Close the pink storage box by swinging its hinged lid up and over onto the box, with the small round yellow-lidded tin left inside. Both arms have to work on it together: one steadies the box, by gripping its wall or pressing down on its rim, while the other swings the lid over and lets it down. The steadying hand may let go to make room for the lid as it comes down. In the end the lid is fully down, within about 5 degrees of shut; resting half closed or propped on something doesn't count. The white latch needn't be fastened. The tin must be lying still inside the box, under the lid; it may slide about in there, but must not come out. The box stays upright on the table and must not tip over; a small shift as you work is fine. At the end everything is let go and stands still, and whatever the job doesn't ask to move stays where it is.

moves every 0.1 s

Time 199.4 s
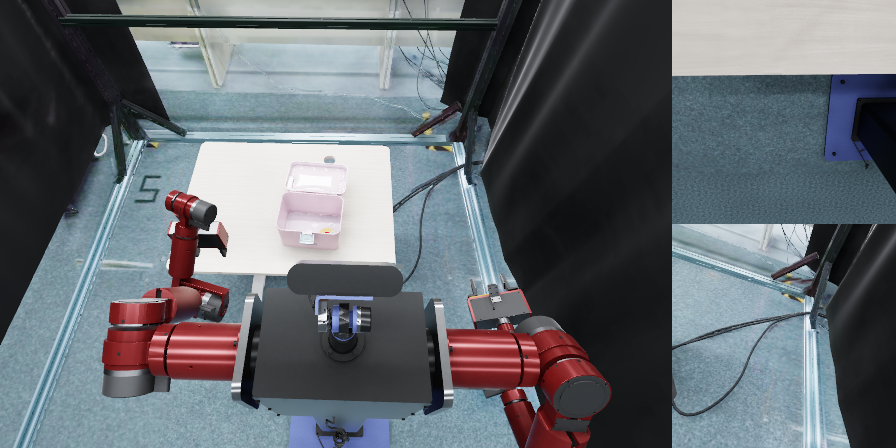C558 R614768370502535594595471509078e608738236 L399771394504600499600495497077e395748348

L508499508503500500500e504500501
L531494527510500500500e516498505
L558485546519500499500e529496509
L579472555525502497500e538494510
L588461551527503494500e541492509
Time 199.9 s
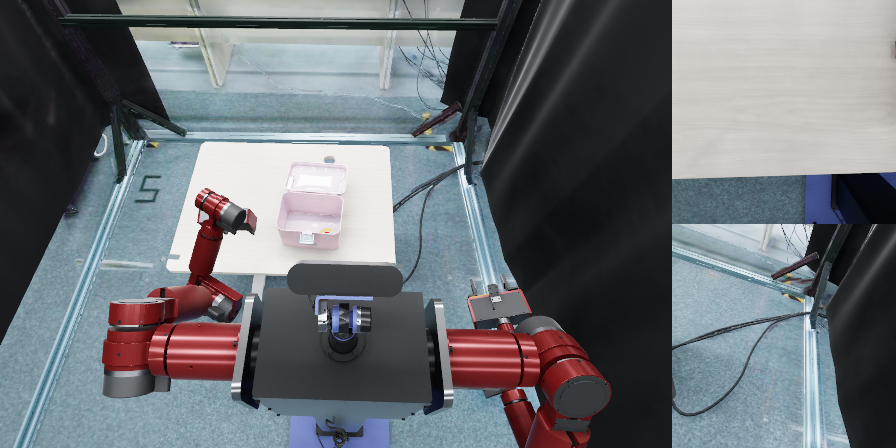C558 R614768370502535594595471509078e608738236 L426762414508595530600493495077e406746351

L580457539525503493500e535492507
L553468521516503495500e523494504
L522487507506502498500e510497502
L505497501
hold
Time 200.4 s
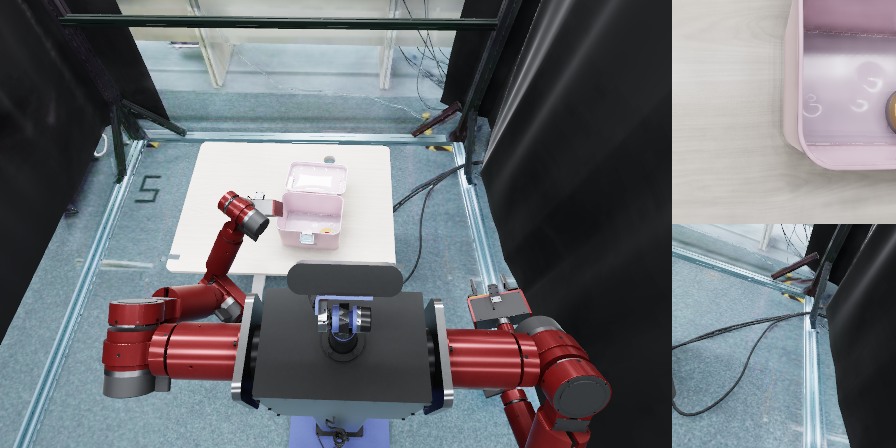C558 R614768370502535594595471509078e608738237 L444752421515587547599488490077e415744353

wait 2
R497502502500500502500e499503502
R489507509501500508500e498510508
R477512519501500515500e496519518
R466516529501500521500e493527527
R455516539502500527500e491532537
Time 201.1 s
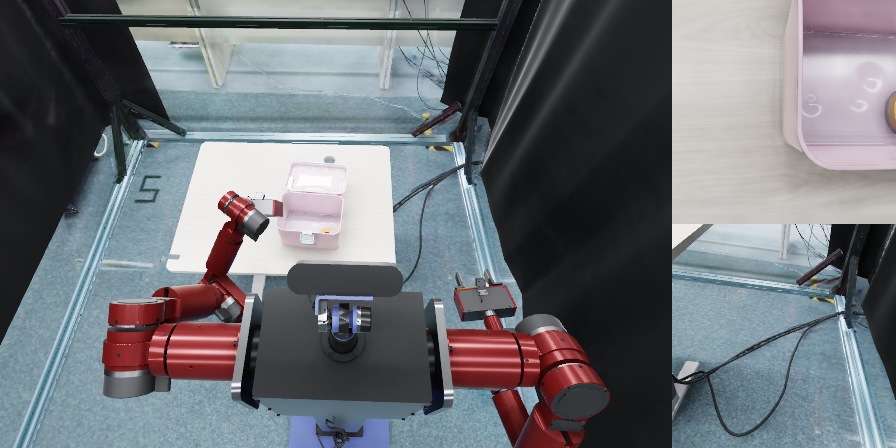C558 R602774380493533594600497508078e606746246 L444751421515587547599488490077e415744353

R445514547502499531500e490535546
R436510553501497533500e488534555
R429504558499496535500e487531563
R425496561498494535500e486526570
R424488561497493533500e486519574
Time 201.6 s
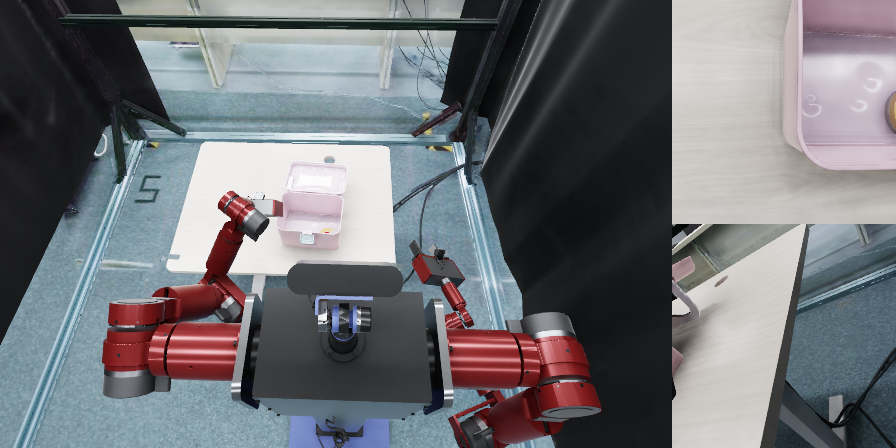C558 R567779409469522592580558513078e601761276 L444751421515587547599488490077e415744353

R425481560495493531500e486512576
R429476557494492528500e486503575
R436471553494492524500e486496572
R444469547494493521500e487490566
R453469541494495517500e488486557
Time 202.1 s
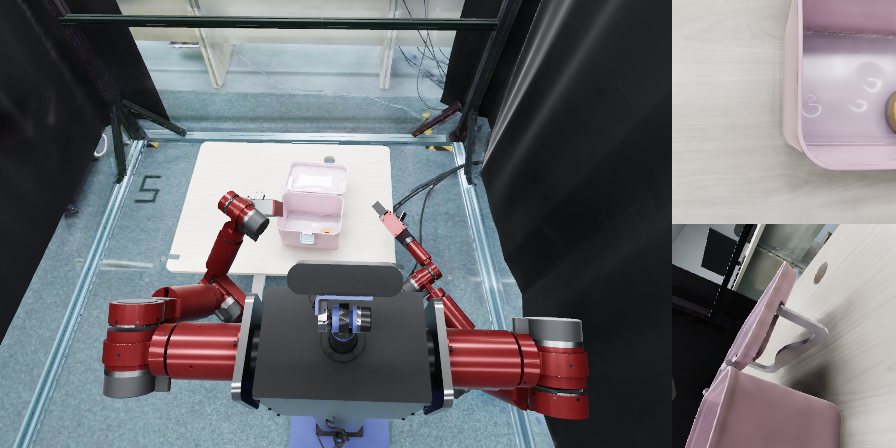C558 R534767436449513585542590511078e595761312 L444751421515587547599488490077e415744353

R462472535494496513500e490483549
R471475528495497510500e492484539
R481480521497498507500e494487528
R489488512499498504500e496492516
R496495504e498497506
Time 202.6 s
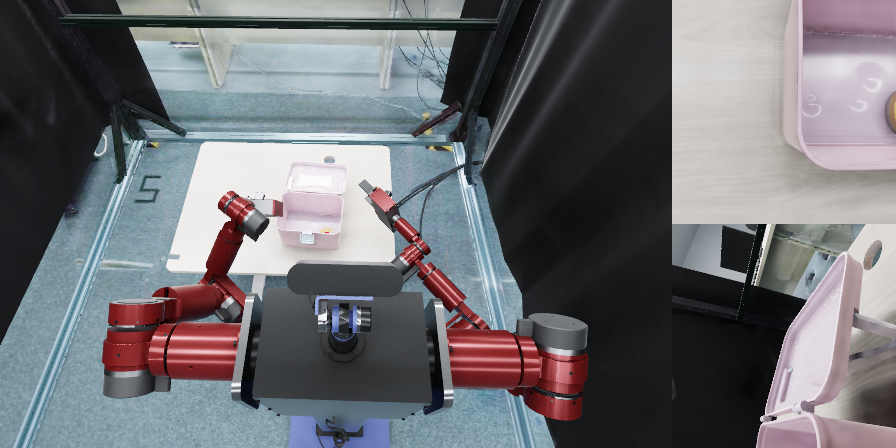C558 R523758448443511582528596507078e592755328 L444751421515587547599488490077e415744353

R499498501
hold
hold
hold
R496503503499501500500 L503505500503500502495
R493506506498501501500 L505509499506499503495
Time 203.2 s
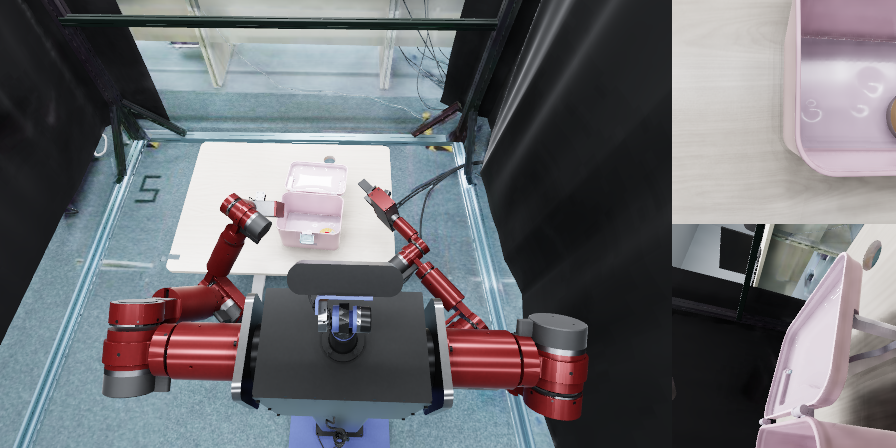C558 R522759449444512582527596505078e590754329 L445752421513585550599490490074e415746351

R491506506 L506512497507500504493
R491506507498500501500 L507512497507500504494
R490506507 L507512497506500504492
R491505507498500501500 L507512497506500504494
R491506506497500501500 L505513499505500503491
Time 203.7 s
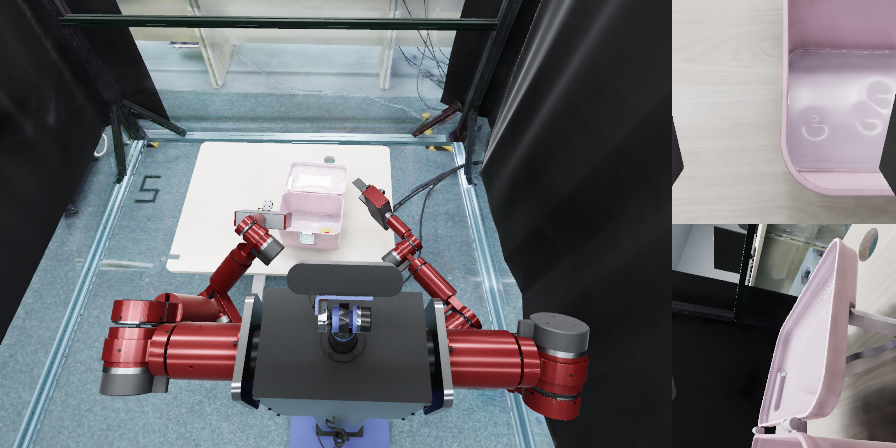C558 R518763452444514581526597502078e584751332 L449758421508579561599498490062e413752345

R491506507 L504513500504500503493e501510486
R491506507498500501500 L502512503502500502490e503507489
R490506507497500501500 L501513504500500500491
R490505507 L500512506500500500489
R491505506498500501500 L500511506500500500492
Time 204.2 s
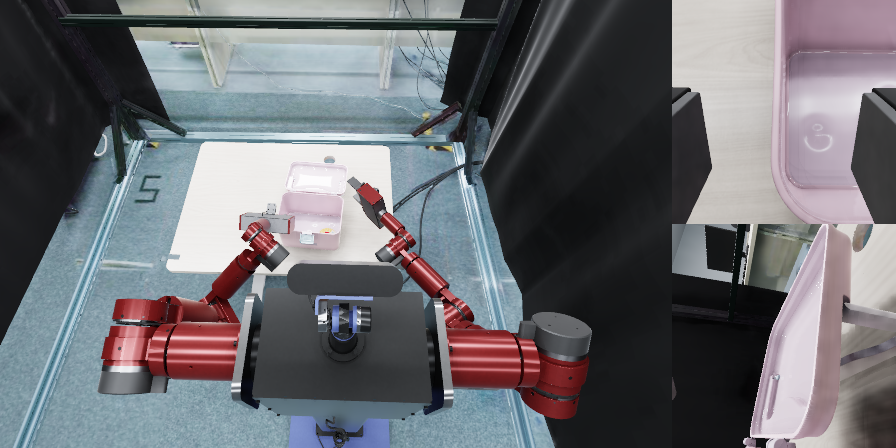C558 R513767456444516581524597498078e579747336 L450764423507577564600500490044e412755341

R495503504 L499507503
R495502504 L499506503500500501493
R494504505499500500500 L500507505500500500494
R494503504 L500507505
R495502504499501502500 L500507504499500500492
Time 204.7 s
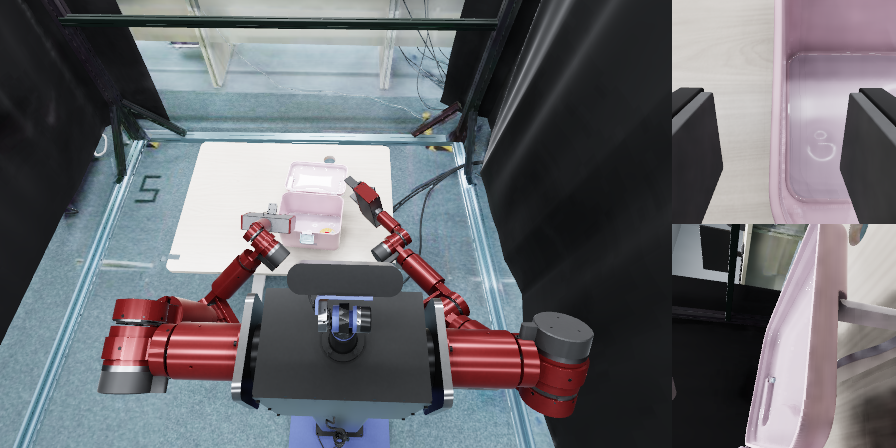C558 R511769458444517581524597496078e575743339 L450767425507577564599500490036e411755340

R495503504499501503500 L500506504499500501494
R494502504499501503500 L500505504
R496502504 L500505503
R496502503499501502494 L499504503500500500494
R496502503499501503494 L499504503500500500494
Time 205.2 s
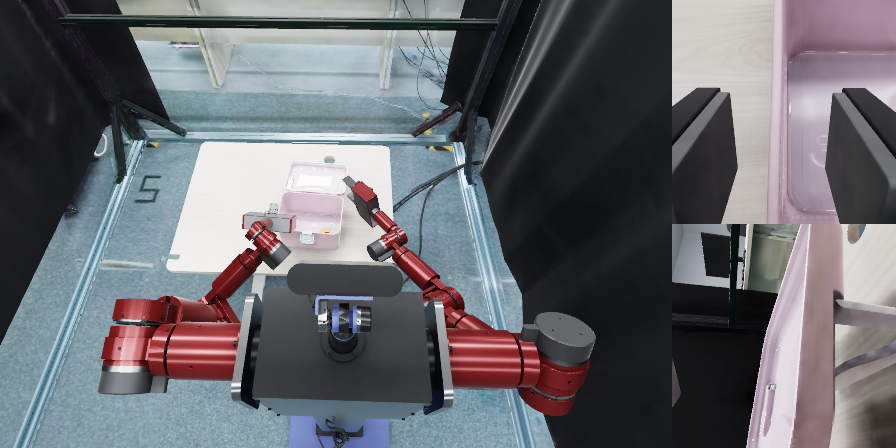C558 R509771460445516582519598494074e571740341 L450769427506577563599500490028e411755340

R496501502499501503500 L500504502500500500495
R497501502 L500504502
R497501502499500502500 L500504502
R498501503 L500503502
R499501502499501501500 L500502501
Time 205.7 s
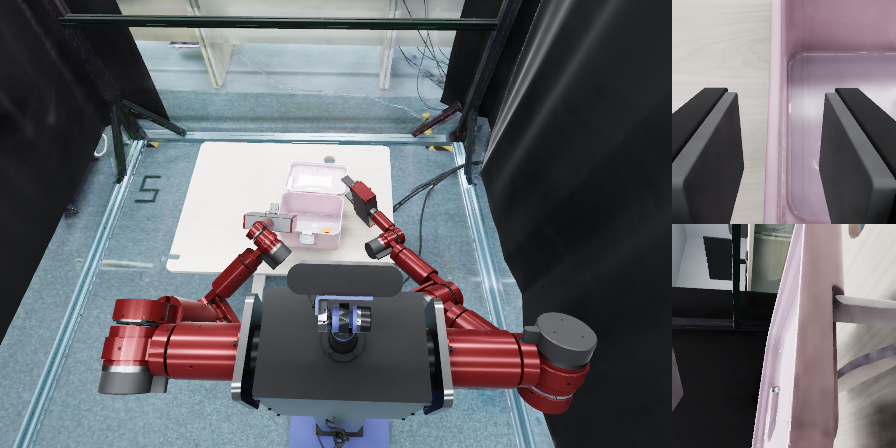C558 R508772461445516582516598492073e570737343 L450771428506577563599500490024e410755340

R498500501500501502494 L499502501500500500494
R497499501500501502494 L499502502500500500494
R498499501 L500503502
R497499501499500502500 L500502501
R497500501 L500502501
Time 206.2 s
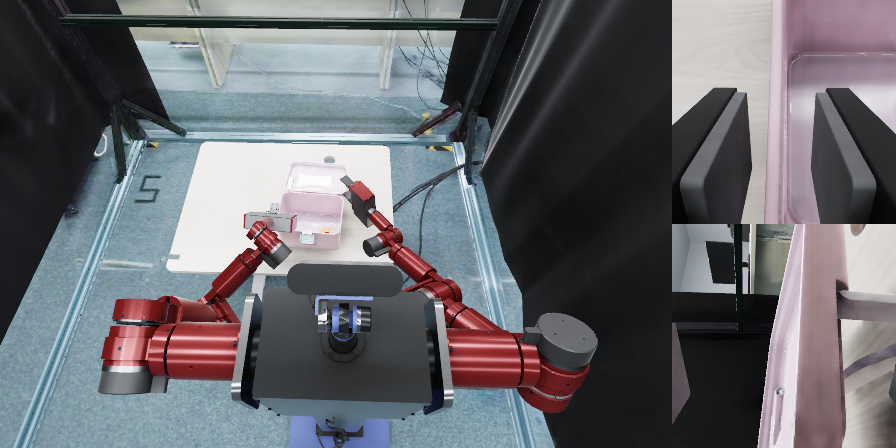C558 R506771462445515582513599491068e569736345 L450772429506577563599500490019e410755340

R498499501499501501500 L500502501
R498499501 L500502501
R498499501500501502500 L500502502
R498499501 L499503502
R497500501499501501500 L499502501
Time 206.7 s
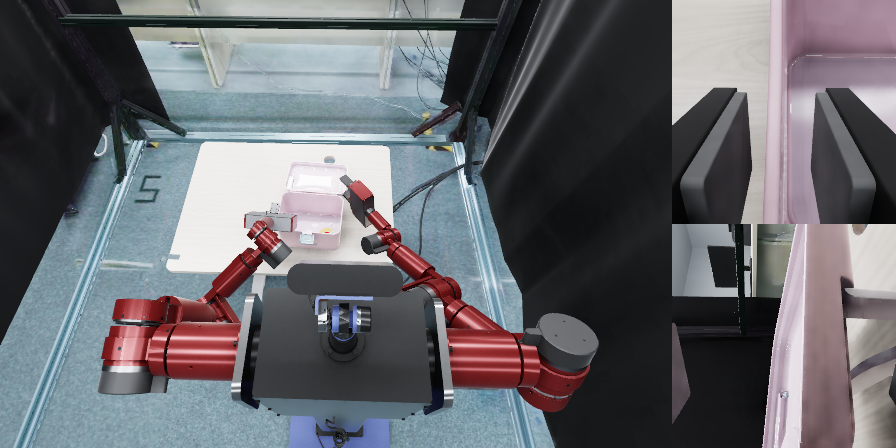C558 R505771462446514583511599490068e569734346 L450773430506577563599500490019e410755340

R498499501 L500502501
R499499500 L500502501500500500494
L500501500500500500494
Re501497503 L500500499500500500491
Re501496503 L500500500500500500492
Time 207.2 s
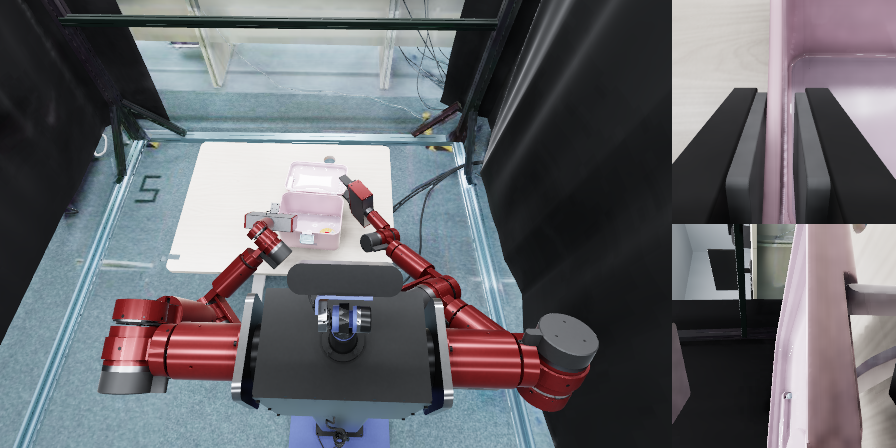C558 R505771462447514583510599489068e568733346 L450773430506577564599500490006e410755340

L500500500500500500495
L500500500500500500495
hold
hold
L500500500500500500504
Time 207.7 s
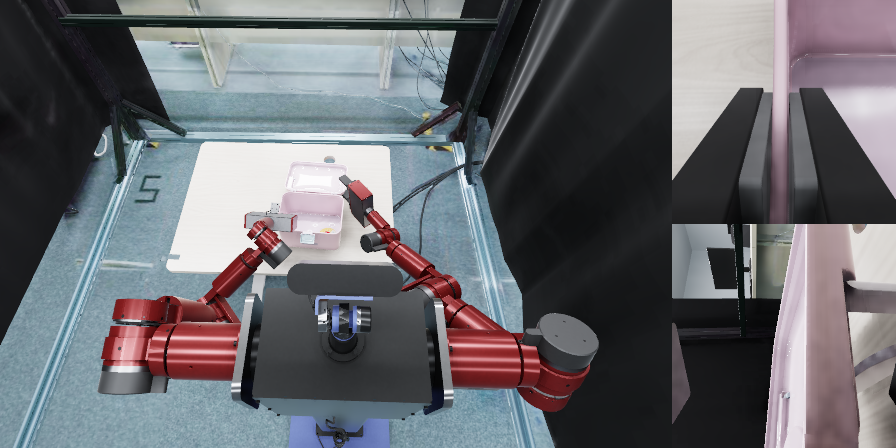C558 R505771462447514583510599490068e568733346 L450773430507577564600500490004e410755340

hold
hold
hold
R498494501505499497500
R496489502509499494500
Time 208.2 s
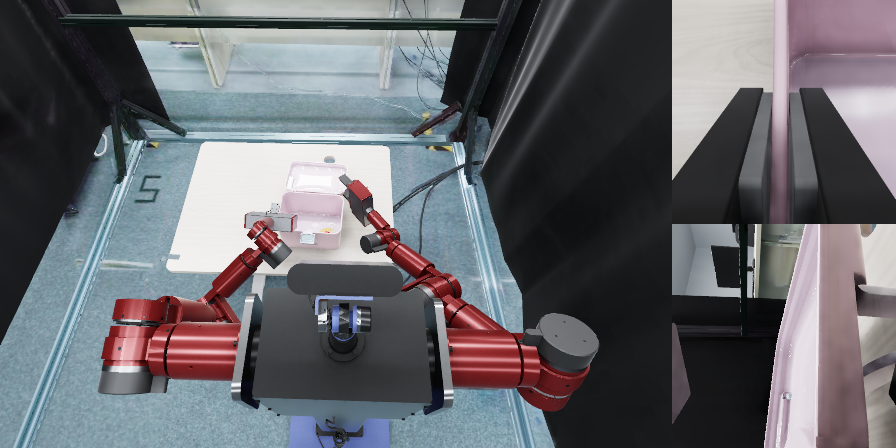C558 R505770463447512584514599495068e568732347 L450773430507577564600500490004e410755340

R496487504509498491494
R496486506509498490494
R497488505510497487490
R496489503511496486492
R497491502511496486491
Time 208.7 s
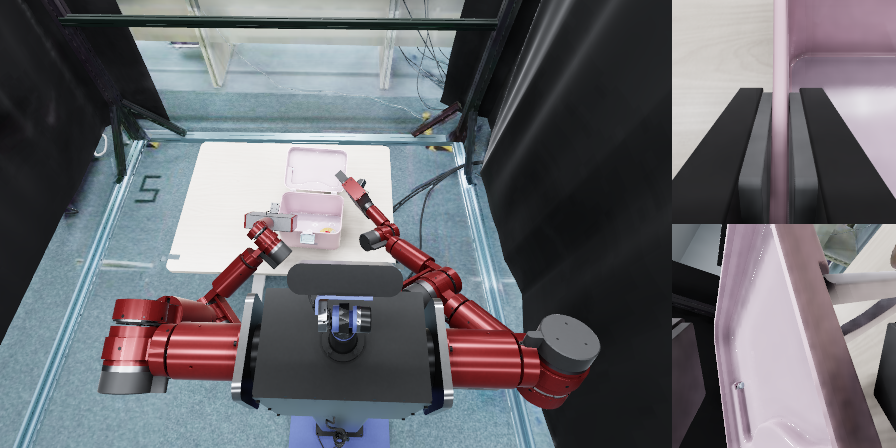C558 R503764465445510583536592514056e568728350 L450773430506577564600500490004e410755340

R498492501511496486493
R498492501511496486491
R498494500511495486493
R499493499512495486491
R499493499513496486493
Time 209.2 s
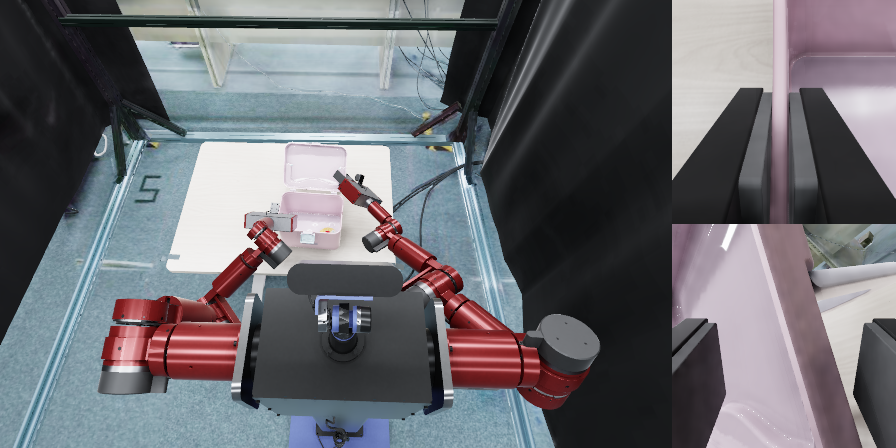C558 R502760465440508580557574536043e569728350 L450773430506577564600500490004e410755340

R499494498513495487492
R499494498512495488493
R500495496513495488494e506507499
R499496494513494488500e507508498
R500497494513494488495
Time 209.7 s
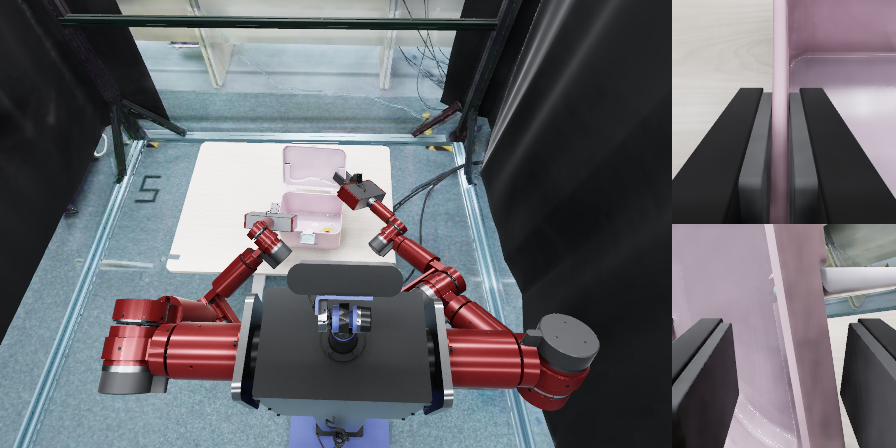C558 R501757462433504575567547557034e572730350 L450773430506577564600500490004e410755340

R500496494513494488500
R500497494513494488500
R500498493513494489500
R499498493513494488500
R499498493513493488500
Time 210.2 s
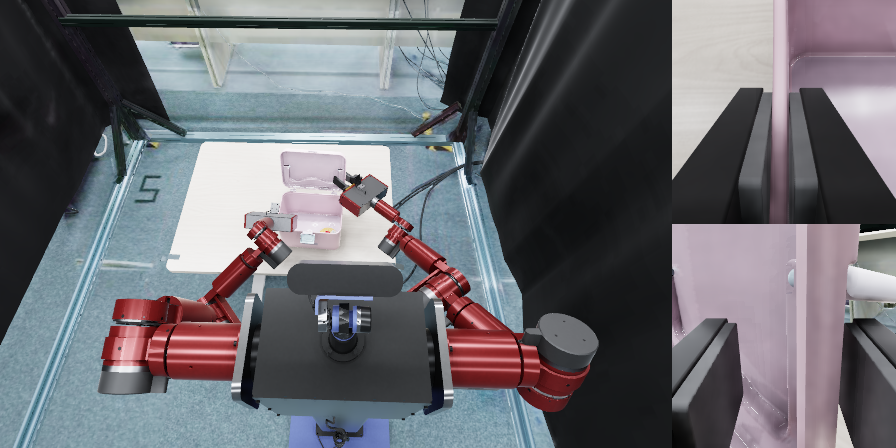C558 R501755459426503567566516573032e575732350 L450773430506577564600500490004e410755340

R500498492513493488495
R500498492513493488495
R500500489513493489500
R501501488512493489500
R502503487511493491500 L500500499499500500514
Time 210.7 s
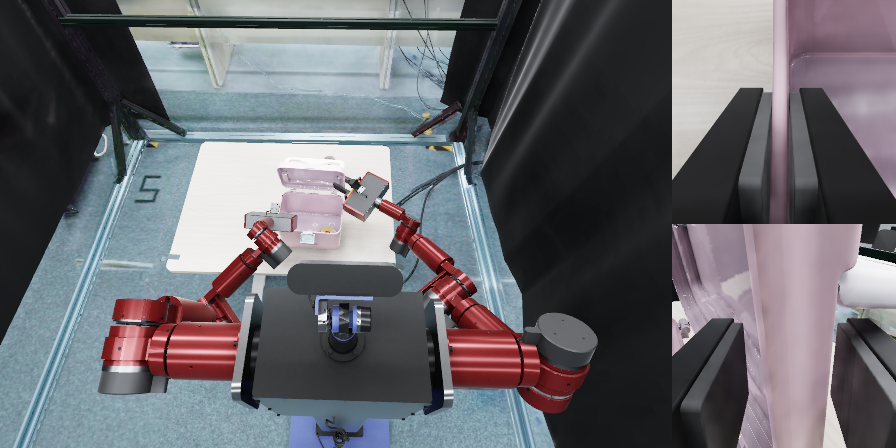C558 R500754453418505557556484581028e580734350 L450773430506577563599500490008e410755341

R501502487510494493500 L499499498498500500514
R502502489508496494509 L499496498497499500514
R503502490508497494509 L500494496497499500508
R508502495507499494515 L501491494497500500500
R513502500507501494512 L500490492497500500500
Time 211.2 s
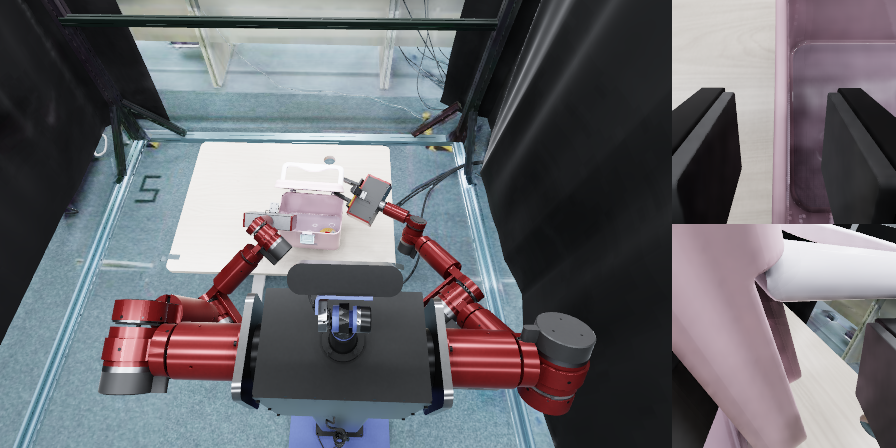C558 R502755448416507553548465581047e586739348 L450771427505581559600500490026e412753342

R512499501508501494517 L500489492497500500500
R509496500509501494514 L500489492496500500500
R507492500509500494517 L499489493
R505490499509500495513 L499488493
R502489495509499496505 L498489492
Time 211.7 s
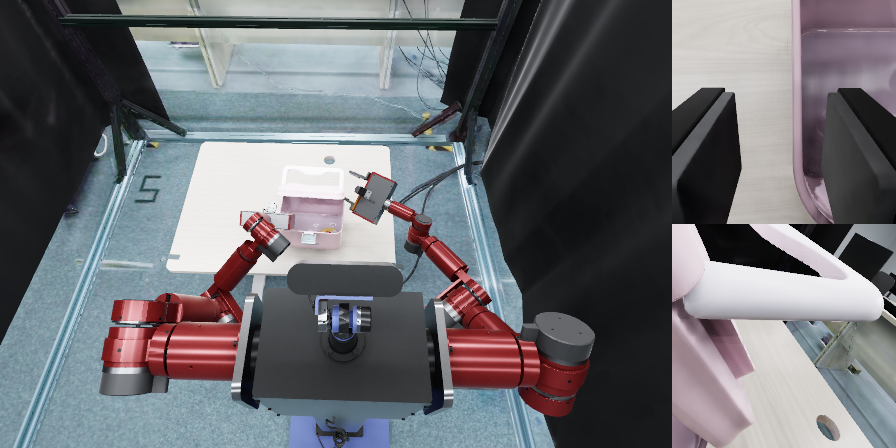C558 R506751448417507555544448573076e591742347 L449765423505583556600500490026e414752344

R499490491507498497500 L497490492
R499492491507497497500 L495491493
R499492490507497498500 L494491494
R499492489506497498500 L492492494
R498494488506497497500 L491492495
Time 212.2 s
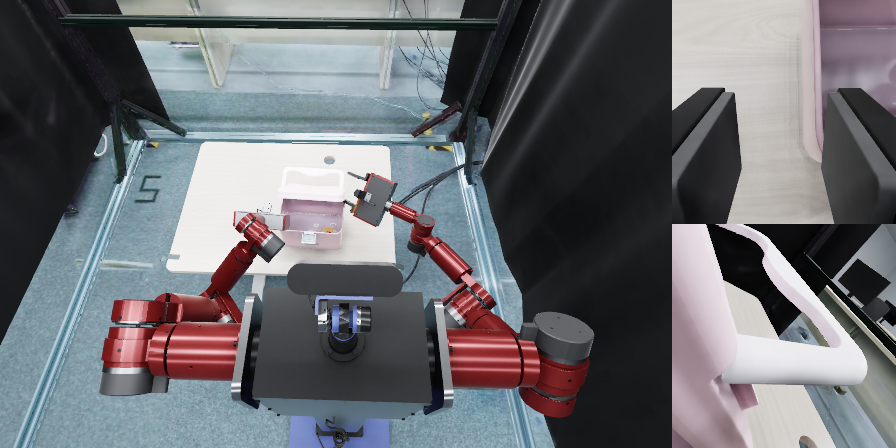C558 R505746443414504551537437568076e595744345 L446761420505583556600500490026e414752345

R498495489506497497500 L490493495499500500505
R498494488506497497500 L490493495499500500505e503500499
R498496487507496495500 L489493496500500499505e503501498
R498498487508495494500 L490494495
R497499488508495493500 L489494495500499500505
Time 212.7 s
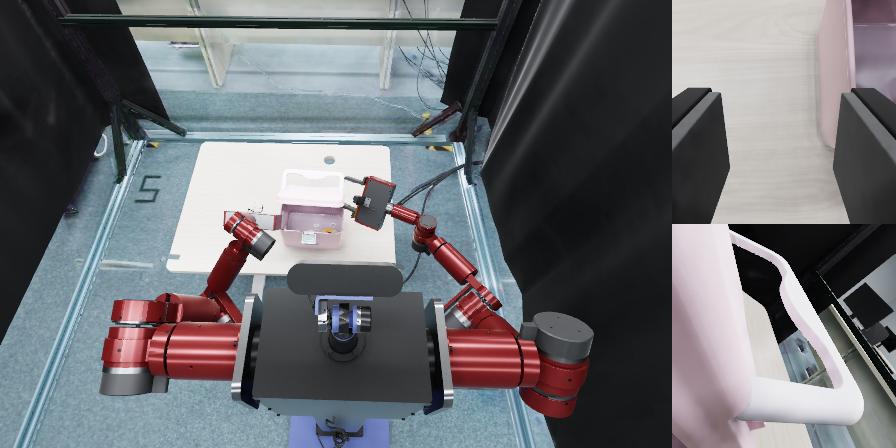C558 R503744436411506545526425561076e599745344 L440757417506583555599500490035e413752344

R496499488509495492500 L490494495
R496501488509495492500 L494494497
R497502488509495492500 L497495499
R496504488510494491500 L498495500
R496506489510494490500 L499495499e509498500
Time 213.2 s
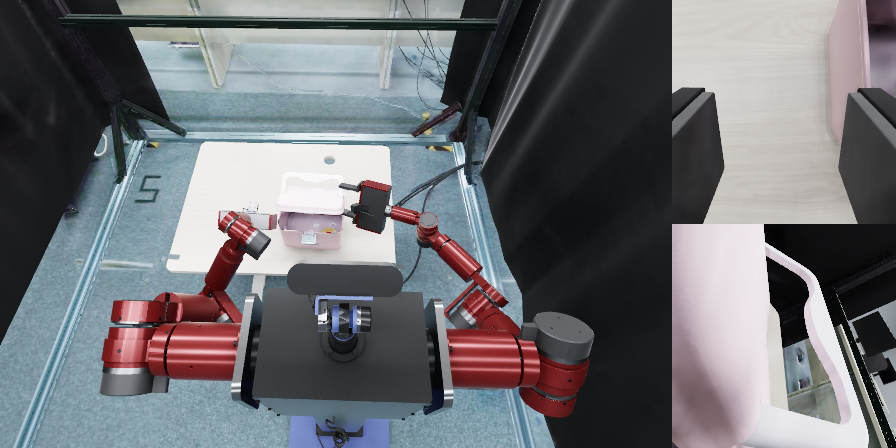C558 R501746429408514538507413549076e603743346 L437754416505583555600501490037e413751345

R496507490510495490500 L499496499e510499499
R496507490509495490500 L500496499
R496508491509495490500 L499496499
R496509492509496490500e499498502 L499496499
R496510492508496491500e498499501 L499496499
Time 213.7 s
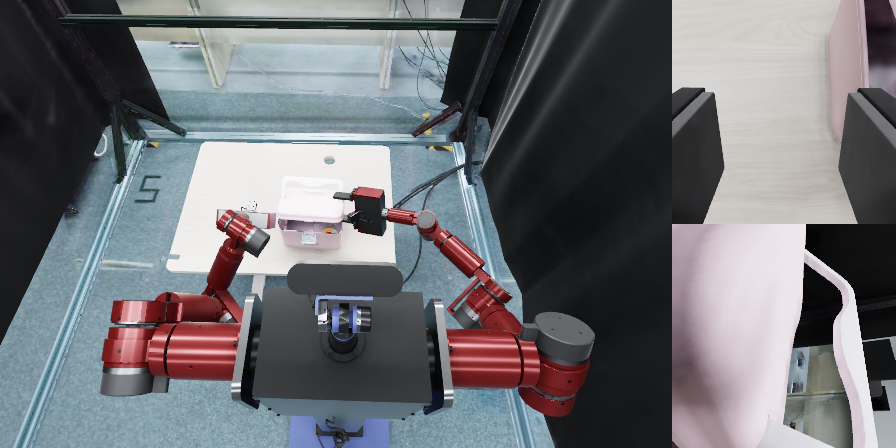C558 R499750424409526533486407533076e605741348 L437752416505583555600500490037e416750345

R495509492507496492500 L499495499
R497510493508496491500 L498495500e509498500
R500509494508497492500 L498495500e510498500
R503507496508498493500 L500496499
R506505496507498494500 L500496499
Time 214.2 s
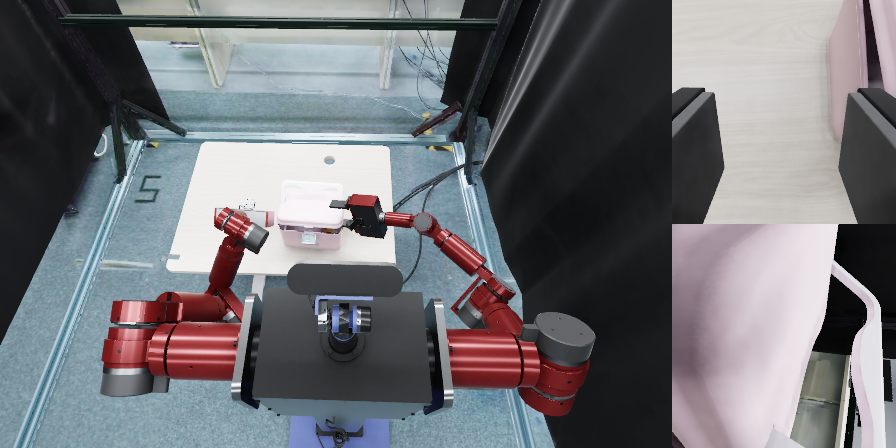C558 R498755421412535532470406519076e607740349 L436750416505583555600500490037e418749346

R508501497505499496500 L499496499
R510499499503500498500 L499495499
R511497500 L499495499500500500511
R511497499501500499500 L499495499500500500511e510497500
R512497499 L499496499500500500514e511497499
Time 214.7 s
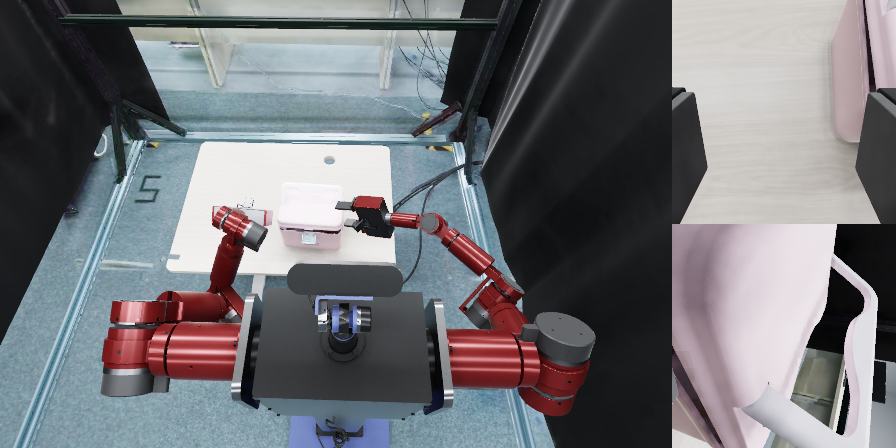C558 R504754420413536533467407514076e612739349 L435748415505583556600501490052e420748347

R513497500e508504496 L500496499499500499511
R508498500e503504496 L499498500
R506496499500500502500 L499495500500500499511
R509493498501500504500 L498492498500500500511
R511492498501500504500 L497491499e509494503
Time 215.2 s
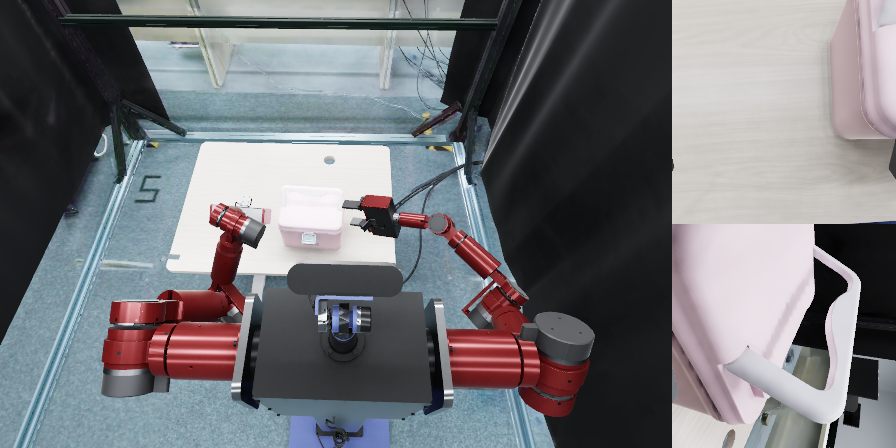C558 R509751420412533534470406513076e616741347 L434745415505583555599501490070e422746348

R510493498501500503500 L498492499e513494501
R510492498501500503500 L499492498500499499507
R511491497501500503500 L498491499500499499507
R511491497501500503500 L499491499
R510492498501500503500 L499491499
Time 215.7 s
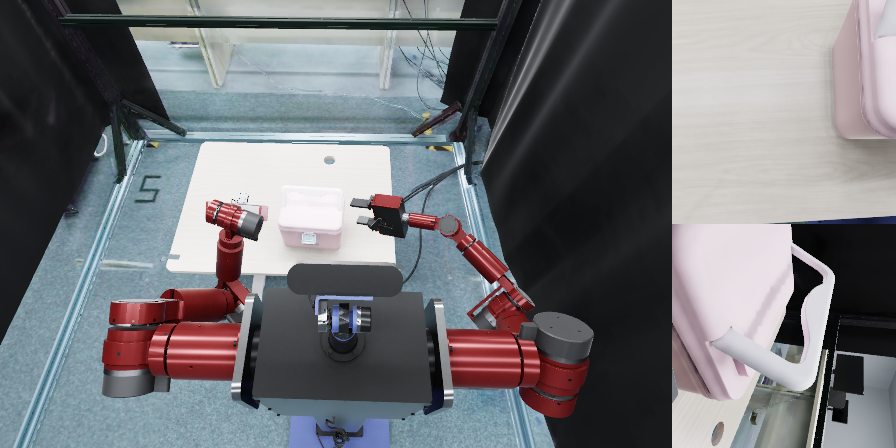C558 R514747418410527534475404511076e619743344 L433741415505583555600500491077e428744349

R505496499 L500495499
hold
hold
hold
hold
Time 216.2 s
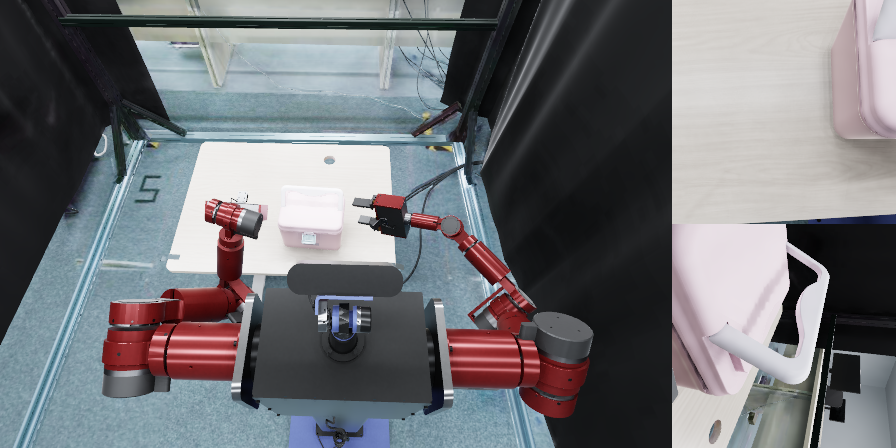C558 R515746418410526535476403511076e620744343 L433740414505583555600500491077e429743349

hold
hold
hold
hold
hold
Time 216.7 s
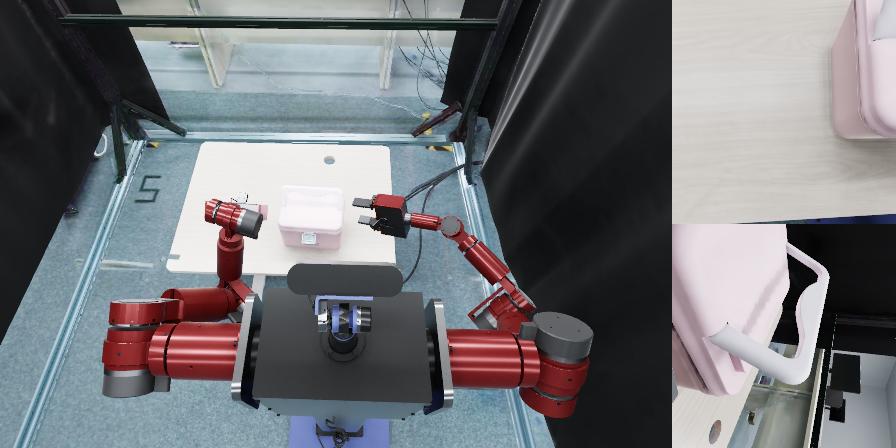C558 R515746418410526534476404511076e620744343 L433740414505583555600500491077e429743349

hold
hold
hold
hold
hold
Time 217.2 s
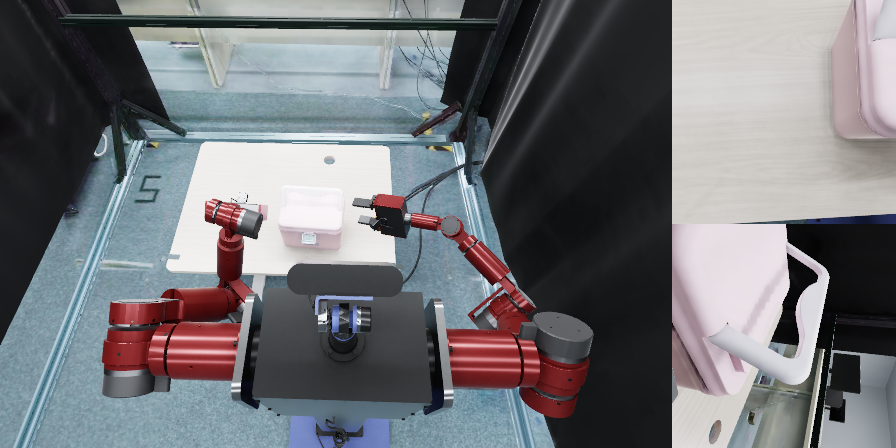C558 R515746418410526534476404511076e620744343 L433740414505583555600500491077e429743349

done
